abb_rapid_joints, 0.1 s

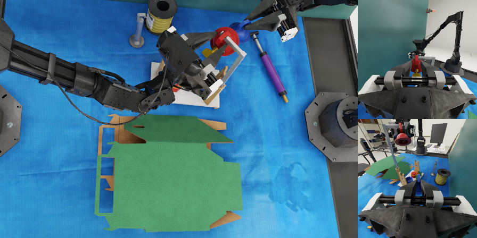R joints -71 15 35 80 82 -138, 233 -175 167, -36 91 -20, 93 36 -2, 6. L joints -4 9 27 125 54 -139, 105 -40 281, 62 -79 4, -79 -62 1, 21. Camera -249 189 892, 29 -22 -93, -5 -98 21
T_ROB_R: MoveAbsJ [-70.8,14.7,34.9,80.5,82.4,-138.2], vmax, fine, tool0;
T_ROB_R: g_MoveTo 6.4;
T_ROB_L: MoveAbsJ [-3.7,9.2,26.7,124.8,54.4,-139.1], vmax, fine, tool0;
T_ROB_L: g_MoveTo 21.4;

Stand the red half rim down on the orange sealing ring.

T_ROB_R: g_MoveTo 0.0;
T_ROB_L: MoveAbsJ [-3.7,9.0,27.1,125.0,54.3,-139.0], vmax, fine, tool0;
T_ROB_L: g_MoveTo 22.0;
